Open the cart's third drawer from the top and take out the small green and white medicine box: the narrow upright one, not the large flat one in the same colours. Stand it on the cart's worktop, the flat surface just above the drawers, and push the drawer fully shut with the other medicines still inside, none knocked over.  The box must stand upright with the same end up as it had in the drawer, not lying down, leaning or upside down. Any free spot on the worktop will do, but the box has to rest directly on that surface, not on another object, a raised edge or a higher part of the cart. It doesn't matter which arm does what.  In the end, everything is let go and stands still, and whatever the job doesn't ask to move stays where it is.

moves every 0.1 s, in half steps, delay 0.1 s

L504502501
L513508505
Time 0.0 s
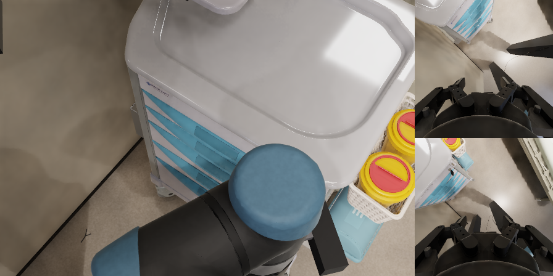C562 R512669288499600499523499403085 L410670360497600499519499402085

L529518512502496500500
L545528518502494500500
L563540522504492499500
L574554526504492499500
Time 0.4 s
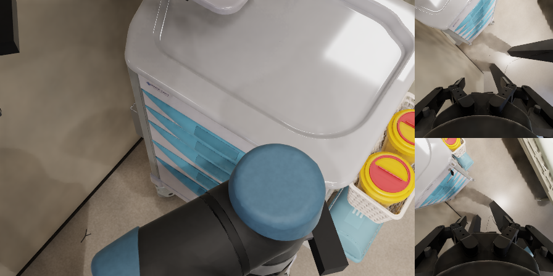C562 R512669288499600499523499403085 L418674363498600500522501402085

L587566529503490497500
L595580529503488497500
L602592526503488497500
L605604521505486497500
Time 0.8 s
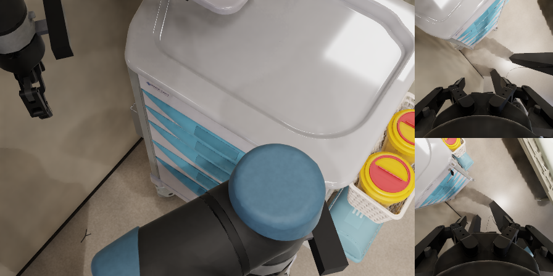C562 R512669288499600499523499403085 L433685368501600503528502404085

L609616518505484497500
L608628514505484497500
L606638506505484495500
L600646497505482495500
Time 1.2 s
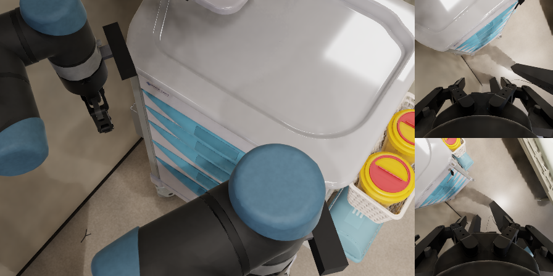C562 R512669288499600499523499403085 L454705372504600507537505407085

L592654489504480493500
L582662483505480495500
L570666476504482493500
L559668470504482493500
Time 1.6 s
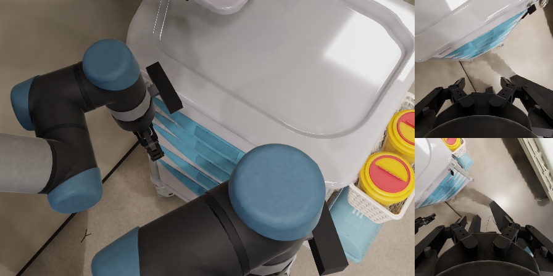C562 R512669288499600499523499403085 L471731370508599511548506413085

L543668463502480491500
L529666458502480491500
L516662453502480491500
L503654452502482491500
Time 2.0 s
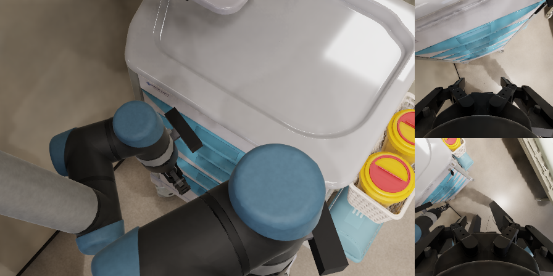C562 R512669288499600499523499403085 L480761364513598514559504419085

L491646451502482489500
L479636452500482490500
L468626452500482490500
L461614456500482492500
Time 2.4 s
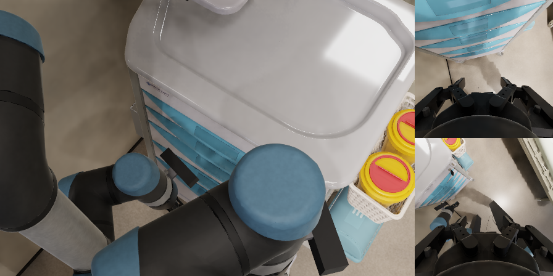C562 R512669288499600499523499403085 L480786356519597517568499427085

L453604457500484492500
L448592463498486492500
L447580465498486492500
L446570469498488492500
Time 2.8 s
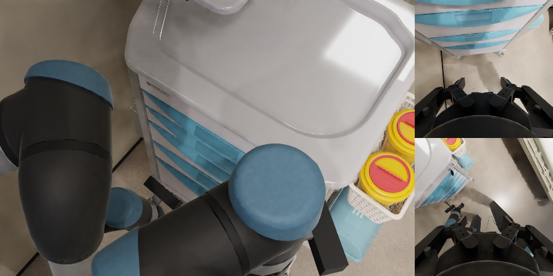C562 R512669288499600499523499403085 L472805348524595518575493434085

L449558473499488494500
L449548477499490494500
L457538481499492496500
L462530486499494496500
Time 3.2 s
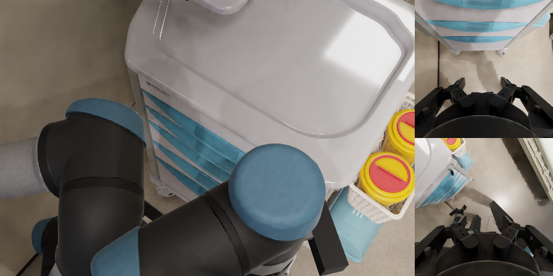C562 R512669288499600499523499403085 L466813344528594519579490439085

L471522490
L478512493
L485506497
L489502498
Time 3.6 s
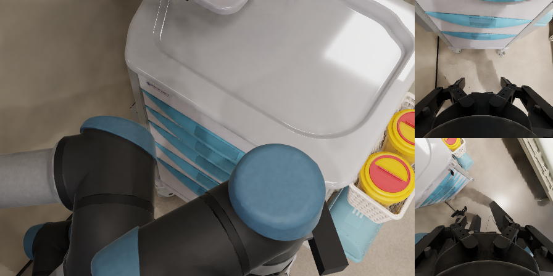C562 R512669288499600499523499403085 L462817342529594520580488441085

L490502500
L492502500
L492502500
L492502500
L492502500
L492502500
L494502499
L496502501
hold
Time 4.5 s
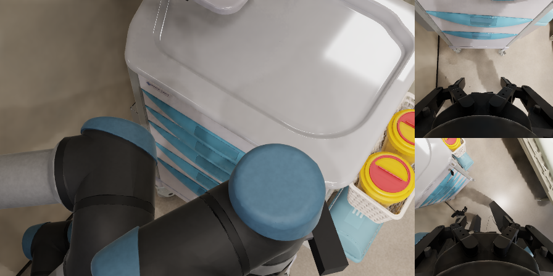C562 R512669288499600499523499403085 L462817342528594520580488441085

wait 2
L504502501500498498500
L524506507501496494500
L551514515503494485500
L582520526506492474500
L602526534508488465500
L619526542509484459500
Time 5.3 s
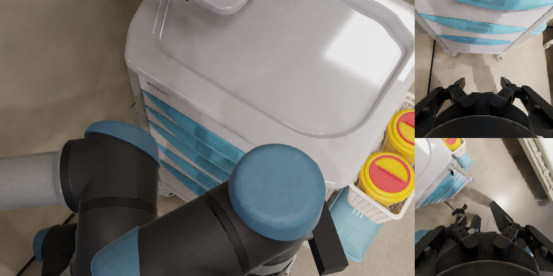C562 R512669288499600499523499403085 L471820345537590523580481444085

L626524549510482453500
L630518554510478446500
L627512559509476442500
L619504563508474439500
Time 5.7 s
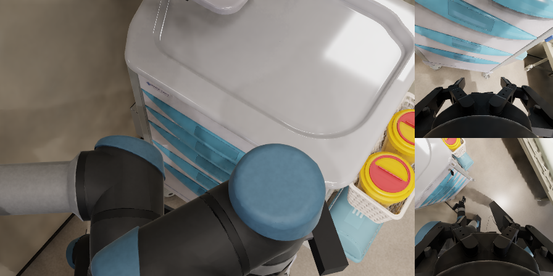C562 R512669288499600499523499403085 L494824353559574534578460451085

L604498566507474435500
L583492567507472431500
L559488568504472429500
L536482566502472428500
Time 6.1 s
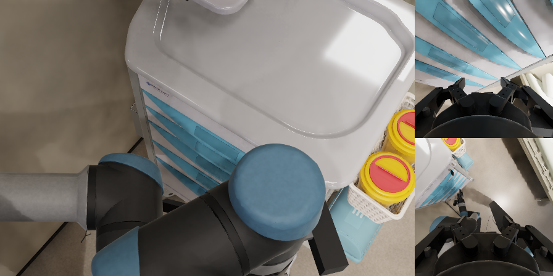C562 R512669288499600499523499403085 L512824365576543548563433461085

L513480565500474428500
L491480560498474431500
L472482556497476433500
L456486549497476435500
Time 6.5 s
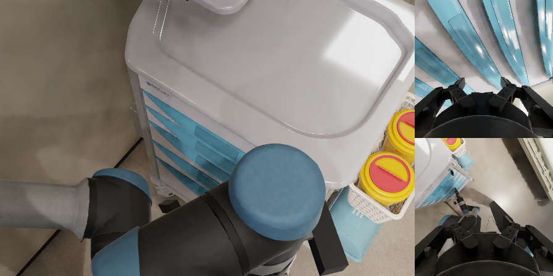C562 R512669288499600499523499403085 L514821376579509561534411469085

L445488546496480437500
L437494539495482444500
L436494533494486448500
L438498527496488456500
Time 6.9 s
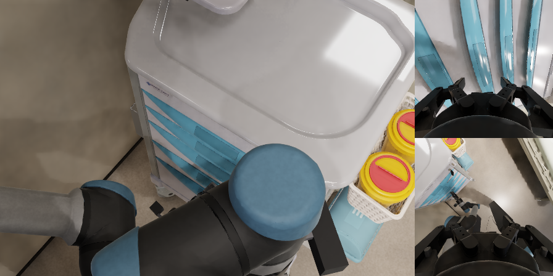C562 R512669288499600499523499403085 L504819383569482570502404474085

L448500522496490464500
L459500518498492474500
L474500510498496484500
L487498505500498492500
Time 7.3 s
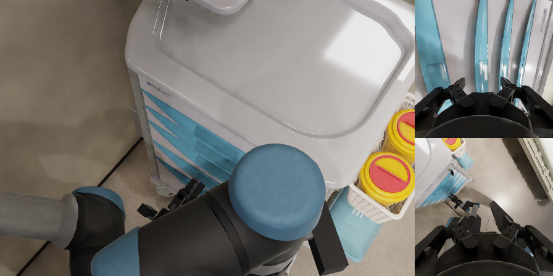C562 R512669288499600499523499403085 L495819387560470575483405475085

hold
hold
hold
hold
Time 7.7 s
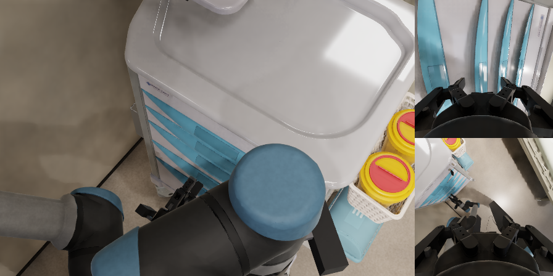C562 R512669288499600499523499403085 L494819387558469575482405475085

L507498511500500500467
L513496522500502500467
L517494529500502500470
L515494529500502498484
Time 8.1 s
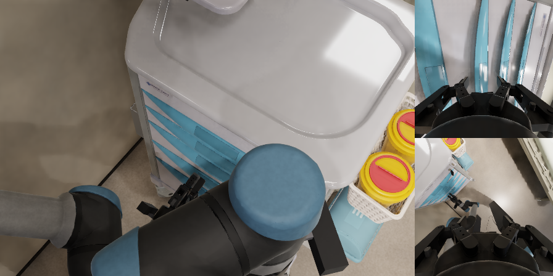C562 R512669288499600499523499403085 L495819390559469575481405475061

L514494525
L514492524
L518490523
L512492518
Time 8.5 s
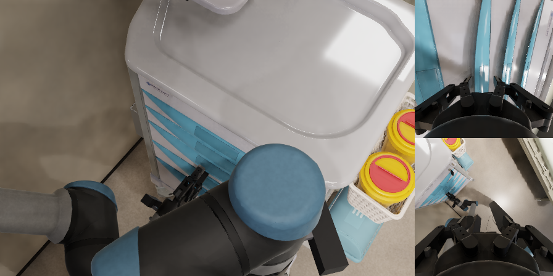C562 R512669288499600499523499403085 L498818394559469574481405476052

L512490516
L509490512
L510486510
L508484506
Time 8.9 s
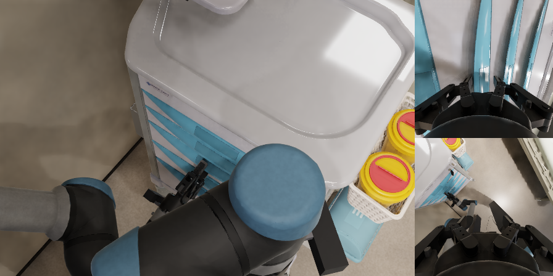C562 R512669288499600499523499403085 L499817397559469575481405476052

L507482503
L505482503
L504484501
L504484501
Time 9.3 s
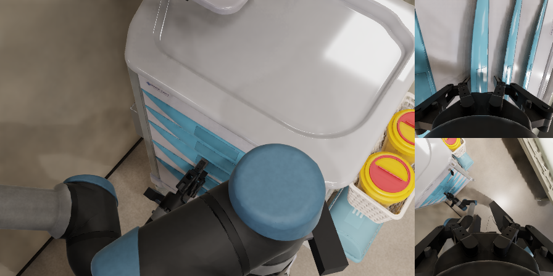C562 R512669288499600499523499403085 L499815397559469575481405476052

L501486496
L498488492
L492492483
L489492478
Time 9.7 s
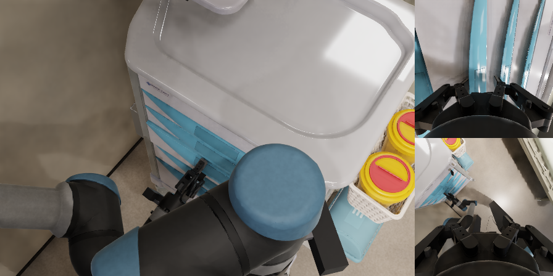C562 R512669288499600499523499403085 L499814396559469574481405476052

L492492481
L492492481
L491492479
L485492473
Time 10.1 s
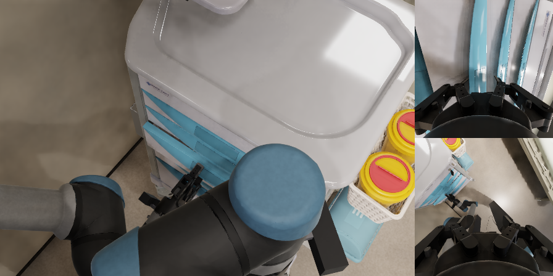C562 R512669288499600499523499403085 L496814393559469575481405476052

L485492473
L485492473
L485492473
L485492473
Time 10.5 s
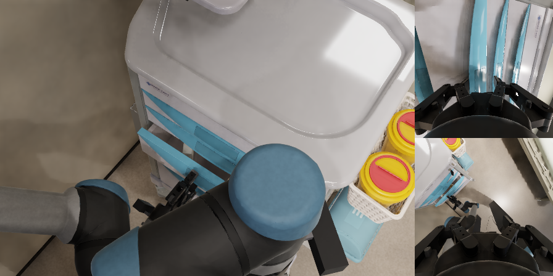C562 R512669288499600499523499403085 L493814388559469574481405476052

L485492473
L492492481
L491492479
L491494478
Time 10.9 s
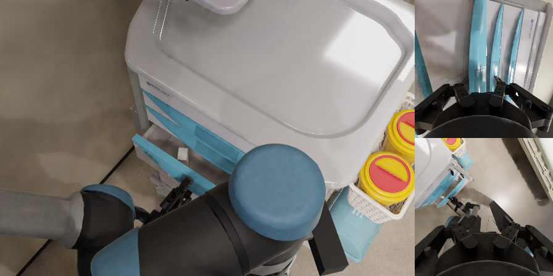C562 R512669288499600499523499403085 L490814384559469574481405476052

L485494471
L485494473
L485492473
L485494473
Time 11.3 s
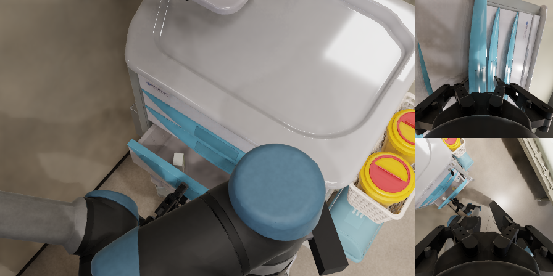C562 R512669288499600499523499403085 L487814379559469575481405476052

L485494473
L485494473
L491494479
L491494479
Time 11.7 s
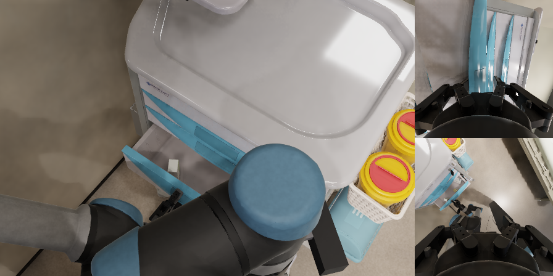C562 R512669288499600499523499403085 L483814375559469575481405476052

L491494478500502500500
L485494471
L485494471500504500500
L485494471500504498500
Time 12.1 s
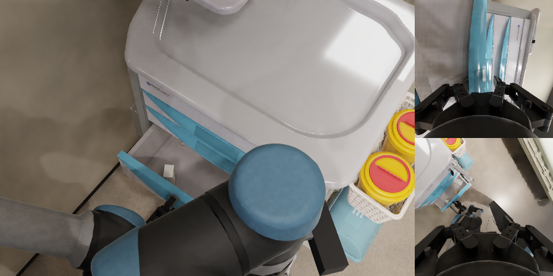C562 R512669288499600499523499403085 L480814371560469574481405476052

L485494471500506498500
L485494471
L485496471
L491496479500502500500
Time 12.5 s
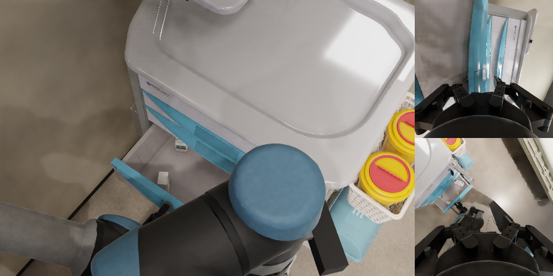C562 R512669288499600499523499403085 L477814366562469573480405477052

L491496479500504500500
L489494478500506500500
L485496471500508500500
L483496471500508500500
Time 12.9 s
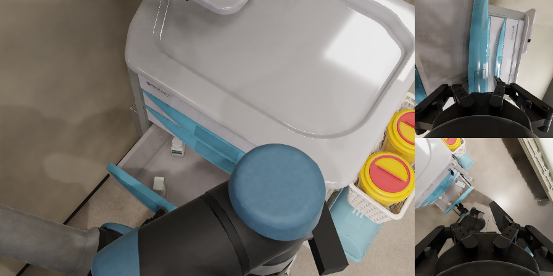C562 R512669288499600499523499403085 L474813362563469571480405477052

L483496471500508500500
L483502473500506500500
L484510475500506500500
L487522480
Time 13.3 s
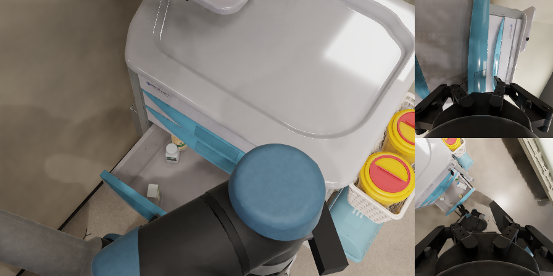C562 R512669288499600499523499403085 L471813357566470568479405478052

L490526484502504500500
L496518491
L492510485500516500500
L491504478500530500500
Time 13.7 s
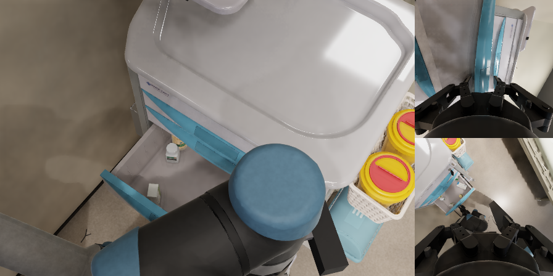C562 R512669288499600499523499403085 L469817355568469566478405478052

L491504479500528500500
L489498480500526500500
L487496478500530500500
L487496480500526500500
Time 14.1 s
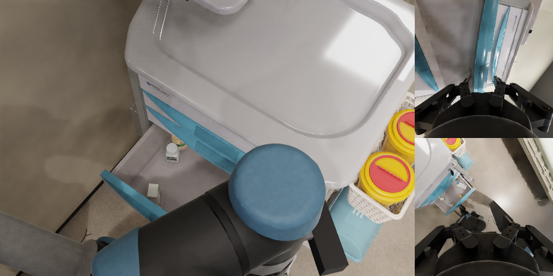C562 R512669288499600499523499403085 L468817351578469554474405482052

L492494483500524508500
L492488483499524515500
L492484485500528527500
L497482488502524534500
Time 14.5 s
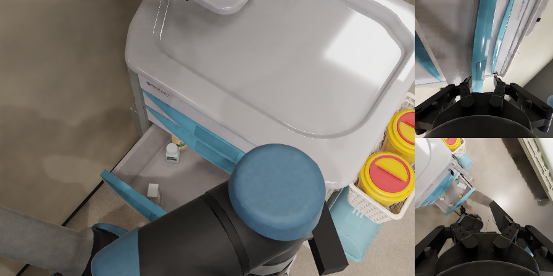C562 R512669288499600499523499403085 L465816348588474540477404487052

L503482495505520540500
L503480497505520540500
L506480499507522537500
L506480499509524539500
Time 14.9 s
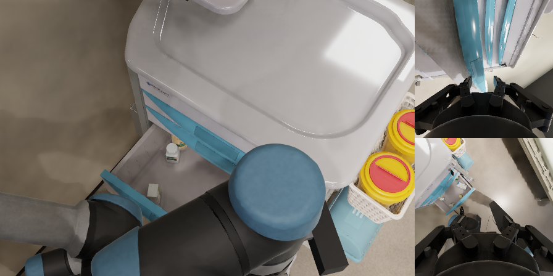C562 R512669288499600499523499403085 L465813347596495527499401486052

L506482501511520539500
L505480503511516540500
L507480504513510540500
L507478504514508542500
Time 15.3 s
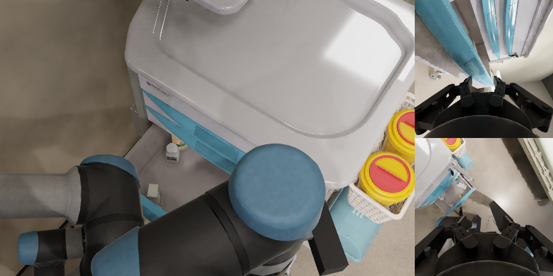C562 R512669288499600499523499403085 L466810347597518516521405478052

L507480504514508542500
L508480506512508542500
L508480508512510542500
L510480508512510542500
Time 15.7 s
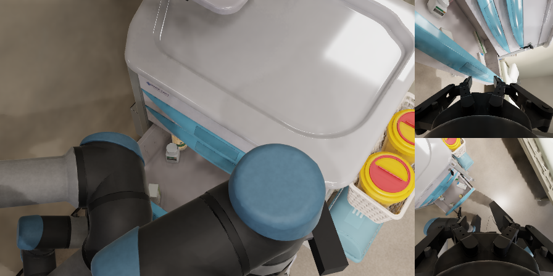C562 R512669288499600499523499403085 L467807348590542513544416469052

L508480508512512542500
L508480508512512542500
L508480508512514542500
L510480508510514543500
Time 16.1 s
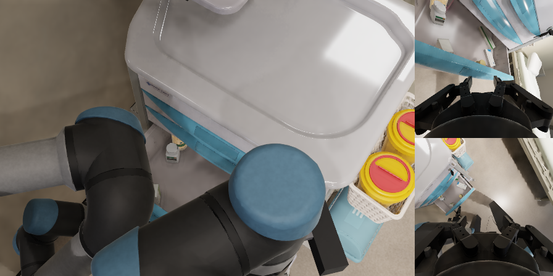C562 R512669288499600499523499403085 L468805349576564511562433460052

L510482508508514541500
L510482510508516541500
L510482510505518540500
L510482510505518540500
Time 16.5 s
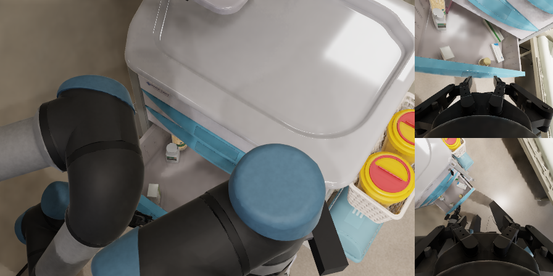C562 R512669288499600499523499403085 L470802351557582508573454450052

L510482510503518540500
L511482512504518542500
L508486508502512526500
L505490505502506510500
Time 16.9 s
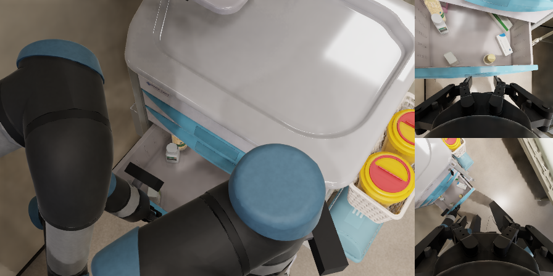C562 R512669288499600499523499403085 L471800353535593505577474441052

hold
hold
hold
hold
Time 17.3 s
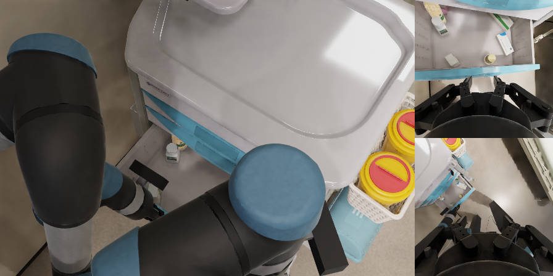C562 R512669288499600499523499403085 L472799353534594505576476440052

L499502504499498502500
L499514521498494509500
L494526546495486515500
L491534568495480522500
L484536584492474528500
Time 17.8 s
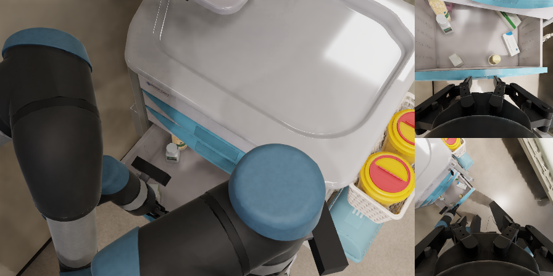C562 R512669288499600499523499403085 L470802358527596505581480444052

L480532589491474531500
L476524590490474529500
L473514580491476525500
L478506565494480520500
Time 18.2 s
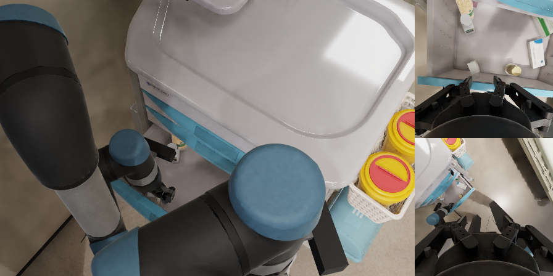C562 R512669288499600499523499403085 L466808373508600502591494458052

L485500542495488513500
L497498521497494507500
L502496508
L505496503
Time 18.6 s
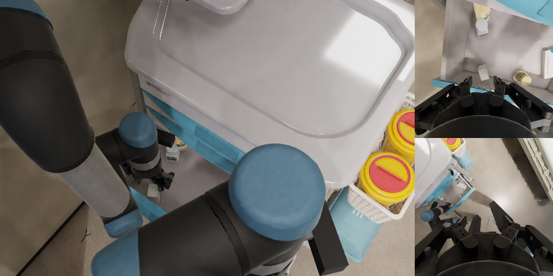C562 R512669288499600499523499403085 L463809379499600499594501465052

L505496503
L502498501
L502498501
L502498501
L502498501
L502498501
hold
L502508501
L502520501
L500528502
L500530500
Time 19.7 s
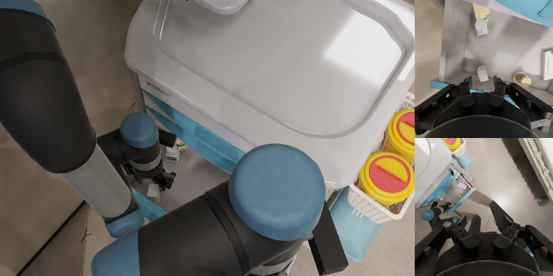C562 R512669288499600499523499403085 L464811380500600500594500465052

L500530500
L500532498
L498534499
L498536499
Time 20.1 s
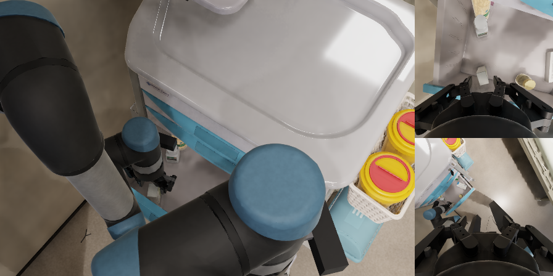C562 R512669288499600499523499403085 L464816380500600500594500466052

L500526498
L500526498
L498528499
L498526499
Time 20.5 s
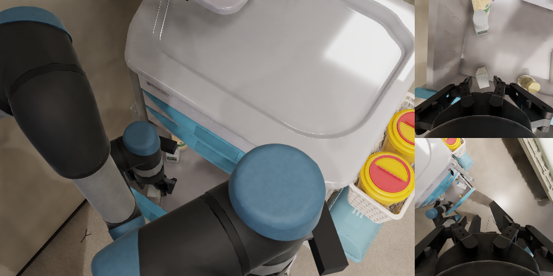C562 R512669288499600499523499403085 L464820380500600500594500466052

L498522499
L500522500
L500522500
L500516498
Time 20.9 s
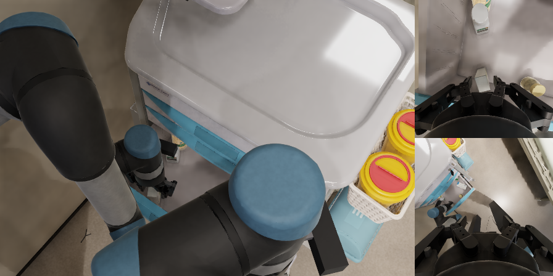C562 R512669288499600499523499403085 L464824380500600500594500466052

L498510499
L498508499
L498504499500502500460
L498500499500502500460
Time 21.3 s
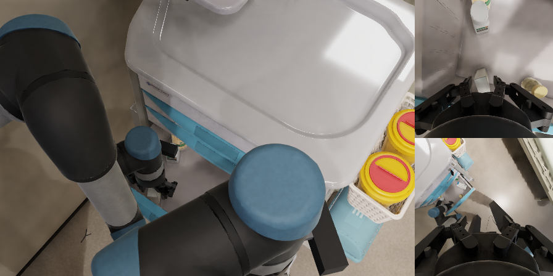C562 R512669288499600499523499403085 L464825380500600500594500466051

L498500499500500500460
L498498499500500500465
L498498499500500500476
L498498499500500500476
